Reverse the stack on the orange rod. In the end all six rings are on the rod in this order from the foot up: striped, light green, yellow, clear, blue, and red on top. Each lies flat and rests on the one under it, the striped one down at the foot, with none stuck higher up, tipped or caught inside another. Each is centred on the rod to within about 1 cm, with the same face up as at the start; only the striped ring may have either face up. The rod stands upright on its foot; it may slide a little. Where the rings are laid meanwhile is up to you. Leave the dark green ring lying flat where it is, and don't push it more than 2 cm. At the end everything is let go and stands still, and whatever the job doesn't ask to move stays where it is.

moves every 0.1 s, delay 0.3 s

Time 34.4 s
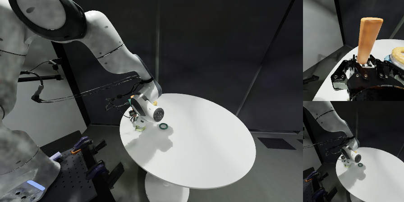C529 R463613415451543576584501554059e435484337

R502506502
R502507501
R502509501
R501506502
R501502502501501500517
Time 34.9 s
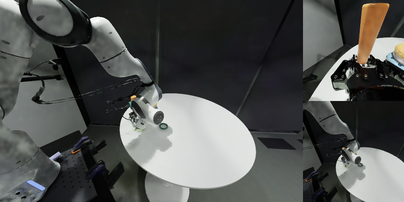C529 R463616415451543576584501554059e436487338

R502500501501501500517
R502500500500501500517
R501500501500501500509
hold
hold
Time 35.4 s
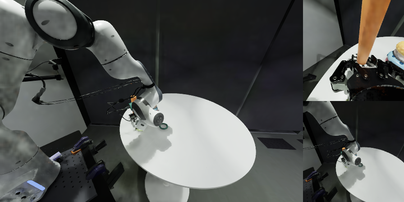C529 R463618415451543576584501554067e438489338

hold
R505499492500500500505
R509498485500500500505
R515497474
R517496469
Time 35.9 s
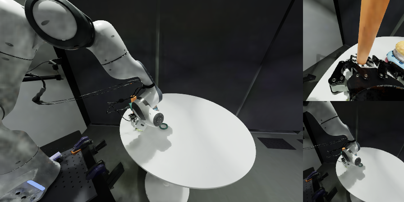C529 R464618415452543576585501553076e438489337

R517496468
R515499469
R514501469
R514503467
R510502476
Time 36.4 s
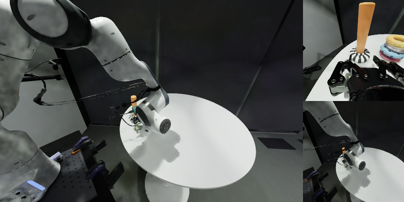C529 R472617401453543577585501552081e441489332

R509503477
R509505475
R512505470
R510502476
R506502483
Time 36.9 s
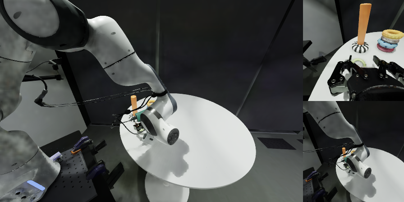C529 R477618389453543577585501552081e443490328

R504503488
R505503487
R505502487
R503502490
R502502493
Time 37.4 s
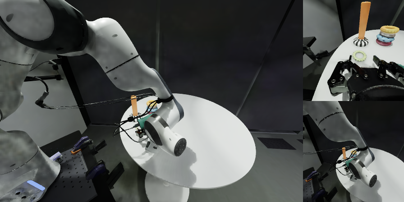C529 R482620378452543577585501553081e446492324

R502501494
R503501493
R503501492
R502501493
R501501496
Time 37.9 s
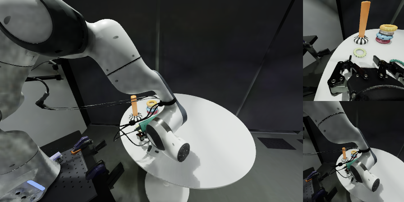C529 R484621373452543577585501552081e448493322

hold
hold
hold
R496502505
R493504511
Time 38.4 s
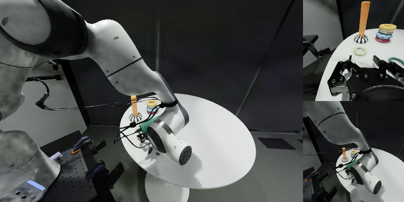C529 R485621371452543577585501553081e448494322

R488507519
R488508521
R490507517
R493505513
R495504510
R495504509
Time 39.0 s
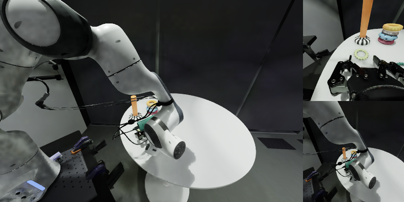C529 R480623378451543576584501554081e448494325

R496504508
R496503507
R498502504
R497502505
R497502506
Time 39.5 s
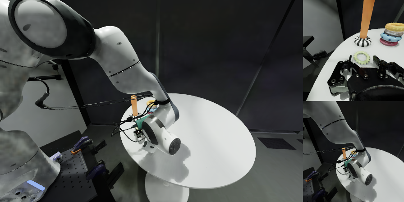C529 R477625383451543576585501553081e447494327

R496503507
R498502504
hold
R501501500500500500471
R500501500500500500471
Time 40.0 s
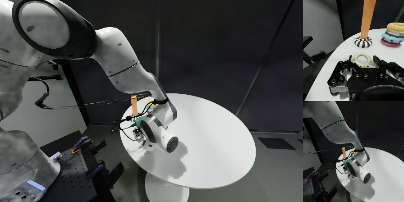C529 R475626385451543576585501553081e447495328

R500501500500500500473
R500500500500500500483
R500500501500500500489
R500500501500500500489
R500493500500500500489
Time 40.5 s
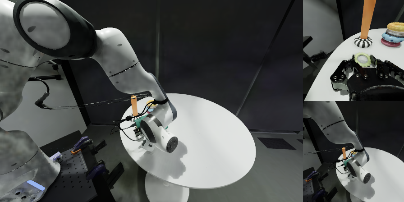C529 R475626385451543576585501553062e446494328

R500485500
R499468500
R498457500
R496449502
R495448505
R493448507
R493448508
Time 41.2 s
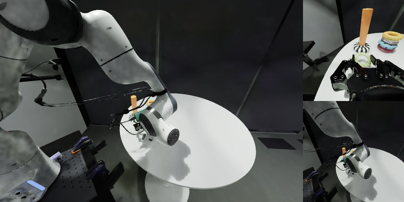C529 R476615386452543577585500553062e442488326

R493451507
R494454506
R495463505
R495470504
R496481502
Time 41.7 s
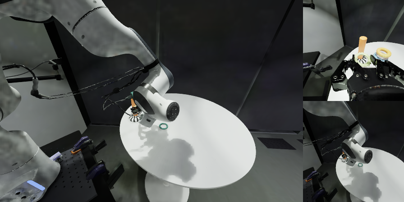C529 R474586391452543577585500553062e427471321

R497487501
R498494499
R497498499
R498500499
R498499499
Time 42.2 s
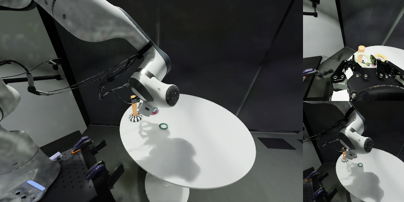C529 R473575393452543577585500553062e420466319

R498499499
R498499499
hold
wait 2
R497500507
R494500514
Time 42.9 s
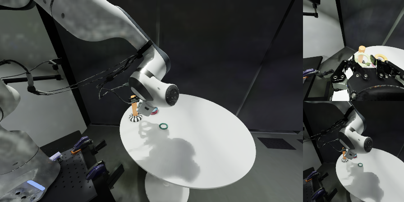C529 R473574393452543576585501553062e419466319

R490499526
R488500533
R490500527
R491501526
R490500528
R491501524
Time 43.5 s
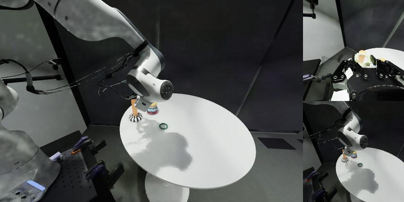C529 R468574403451543576584501554062e418465321

R494506519
R498509512
R498512509
R500514506
R503513501
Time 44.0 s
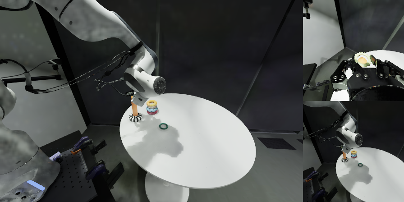C529 R463575413451543576584501554062e416466324

R503513501
R502523502
R502531503
R502538503
R502538503
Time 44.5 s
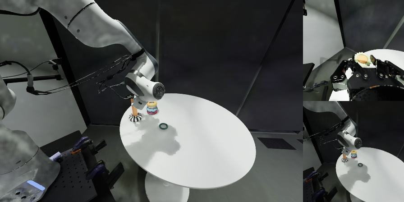C529 R462581415451543576584501554062e419468326

R503531502
R502530502
R502529502
R502529502
R502518502
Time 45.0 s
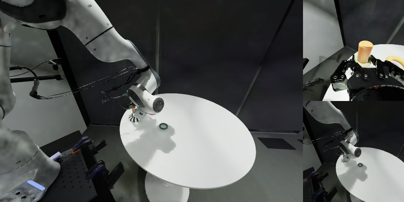C529 R462599415451543576584501554062e428476332

R503512502
R502511502
R501515502
R501514502
R502509502
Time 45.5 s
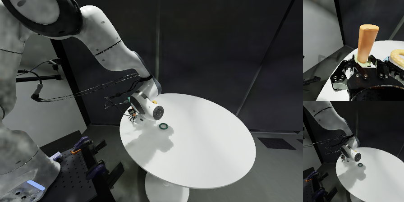C529 R462609415451543576584501554062e433482335

R503505502
R502506501
R501508501
R501509501
R502506502
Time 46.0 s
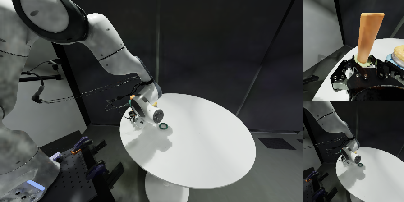C529 R462614415451543576584501554062e435485337

R502503502501501499519
R502501502501501499519
R501501501501501500519
R501500501500500500511
hold
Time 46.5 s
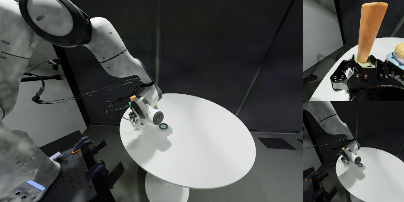C529 R463616415451543576584501554062e436487337

hold
hold
hold
hold
hold
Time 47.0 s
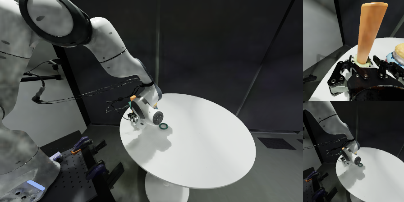C529 R463616415452543576585500553081e437487337

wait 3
R504498494500500500507
R508496487500500500507
R515491478501500500505
R519486474
R516488478
R520489490
R526489501
R533487504
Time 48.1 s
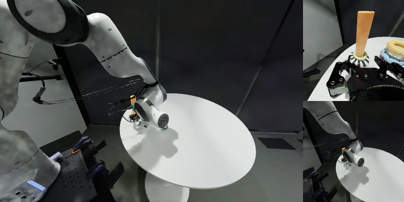C529 R469614408452543577585500553088e438486334

R531488507
R529491513
R529491519
R529491519
R526492516
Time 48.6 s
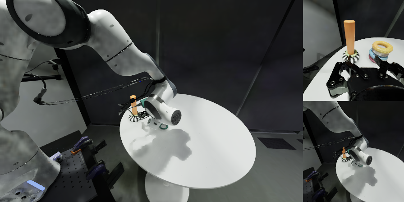C529 R484608407452543577585500553088e441489332

R522493513
R513496509
R510496507
R510496506
R511495506
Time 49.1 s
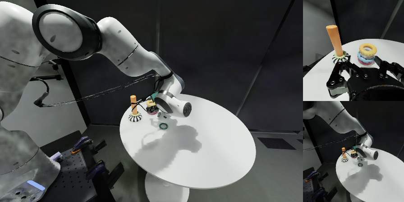C529 R497604416452543576585500553088e445496334

R508496505
R506497504
R504498503
R504498503
R504498504
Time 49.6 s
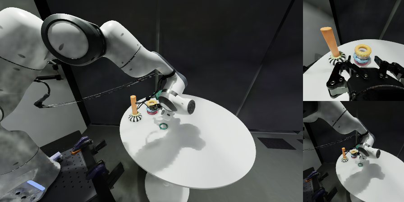C529 R502602419452543576585500553088e447499335

R505497505
R503498503
hold
hold
hold
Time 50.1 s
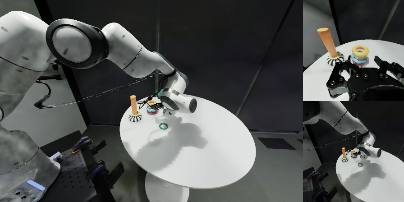C529 R504602420452543576585500553088e447501335

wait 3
R497502505
R494505510
R490509517
R490511519
R492508515
R494506511
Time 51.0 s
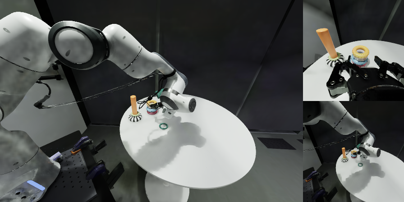C529 R502603423451542576584500554088e447502336

R495505509
R495505509
R496505508
R497503507
R499502504
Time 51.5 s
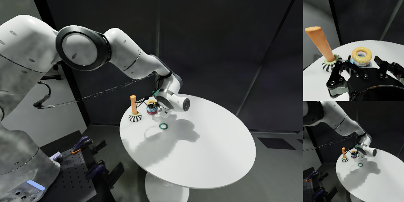C529 R499606429451543576584500554088e447503339

R498503504
R498504505
R497504506
R499503505
R501501502
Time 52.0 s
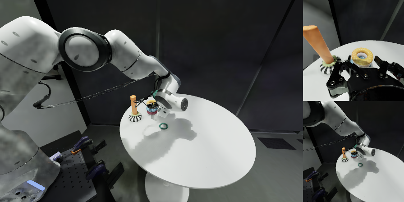C529 R497607432451543576584500554088e446504340

R501500501500501500482
R500500501500501500482
R500500501500501500485
R500501500500501500487
R500501500500500500487
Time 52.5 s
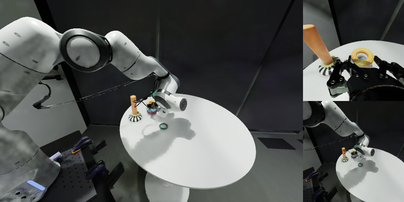C529 R496608433451543576584500554085e446504341

R500500500500500500487
R500493500
R500485500
R498468497
R496456493
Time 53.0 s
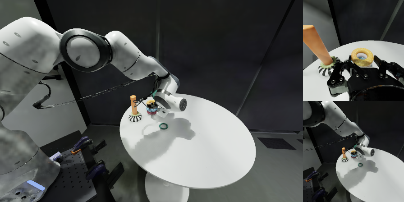C529 R496608433452542577585501553084e446504341

R490453480
R485456470
R481464463
R482467464
R484475471
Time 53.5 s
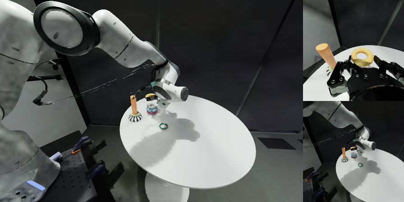C529 R495590429452543576585500553084e440491336

R487480476
R491487484
R494490488
R497495495
R498498498
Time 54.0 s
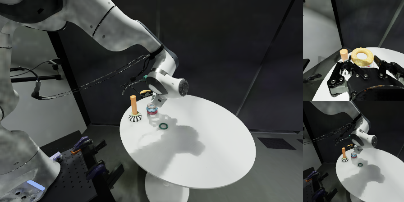C529 R488576414452543577585500553084e431477328

hold
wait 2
R492499500
R484499501
R472499502
R466498503
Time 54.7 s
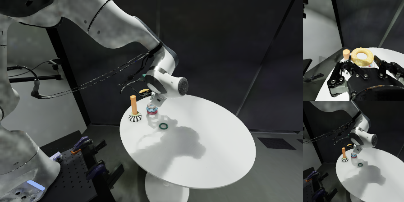C529 R486574412452542577585500553084e429474326

R471498502
R472500502
R470502502
R475509502
R486513502
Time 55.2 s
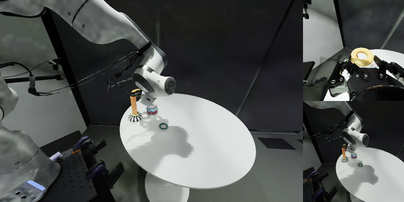C529 R472574413451543576584501554084e422469325

R499516501
R501518500
R502520501
R502521502
R502529502
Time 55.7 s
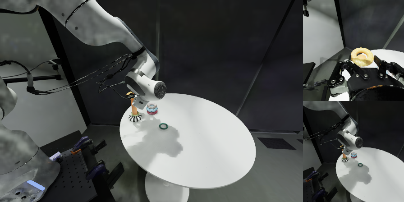C529 R464578413451543576584501554084e419467325

R502535502
R503531502
R502529502
R503527502
R502527501
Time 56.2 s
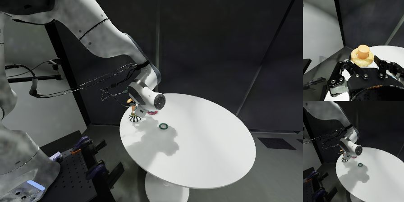C529 R464592413451543576584501554084e426473329

R502518502
R502512501
R502511501
R501514501
R502513502
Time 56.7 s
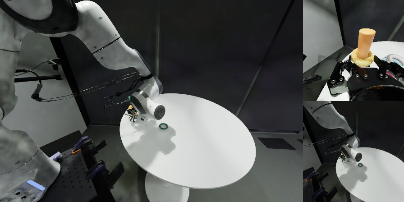C529 R464606413451543576584501554084e433481333

R502508502
R502505501
R501506501
R502507501
R502508501
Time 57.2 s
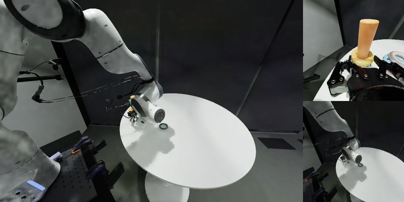C529 R464611413451543576584501554084e435484335

R502506501
R502502501500501500514
R502500501
hold
hold
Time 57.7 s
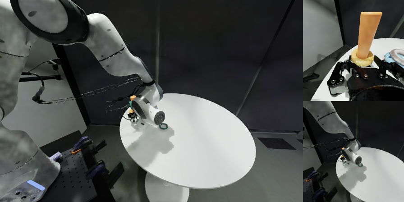C529 R464614413451543576584501554084e436486335

hold
hold
R504499495
R507498489
R515496478
R519494472
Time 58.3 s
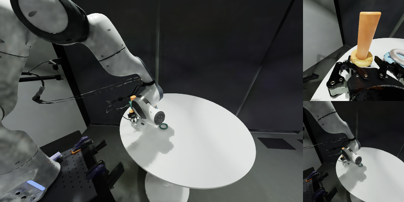C529 R464614413452543577585501553088e437486335

R516495477
R521495492
R528496504
R533496506
R530497508
